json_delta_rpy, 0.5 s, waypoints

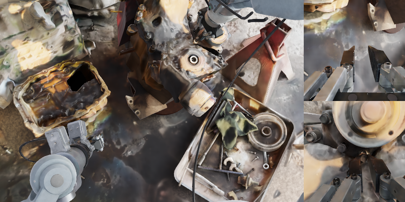R 607 -322 357, 23 13 -96, -95 -16 -25, 13. L 435 58 259, 47 -35 -81, -13 -94 33, 20. Camera 104 6 1195, 38 -13 -92, -33 -94 0

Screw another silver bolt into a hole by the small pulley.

{"right": {"position": {"x": -0.2, "y": 1.1, "z": -2.1}, "rotation": {"roll": 8.0, "pitch": 11.3, "yaw": -48.4}, "grip": 0.00}, "left": {"position": {"x": -13.3, "y": 40.7, "z": -67.8}, "rotation": {"roll": 3.4, "pitch": 13.6, "yaw": 12.8}}}
